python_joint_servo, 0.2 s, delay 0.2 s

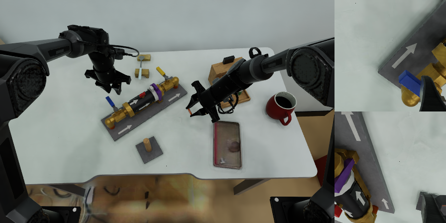R joints 16 126 -65 58 38 24, 338 -75 99, 1 55 -83, -86 -42 -29, 25. L joints -14 125 -89 0 56 -1, 405 191 148, 0 0 -100, -24 -97 0, 29. Camera -10 0 728, 48 2 -87, -3 -100 -3
right.servo_j([0.286, 2.202, -1.130, 1.018, 0.656, 0.426])
right.gripper.move(0.025)
left.servo_j([-0.243, 2.183, -1.547, -0.006, 0.974, -0.016])
left.gripper.move(0.029)

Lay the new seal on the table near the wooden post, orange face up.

right.servo_j([0.340, 2.541, -1.314, 1.429, 1.017, 0.418])
right.gripper.move(0.022)
left.servo_j([-0.318, 2.189, -1.563, 0.012, 0.941, 0.146])
left.gripper.move(0.030)
